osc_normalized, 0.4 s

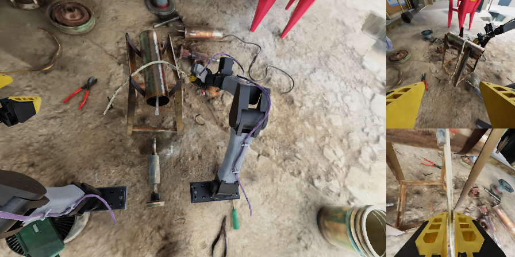R 535 -153 360, 45 74 -50, 89 -30 35, 8. L 277 344 600, 71 -54 -46, -59 -80 4, 92. Camera 18 -3 1025, 34 -19 -92, -6 -98 18

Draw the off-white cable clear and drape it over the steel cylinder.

[0.007, -0.004, 0.004, -0.005, 0.004, -0.004, 0.10, 0.000, 0.000, 0.000, 0.000, 0.000, 0.000, -1.00]
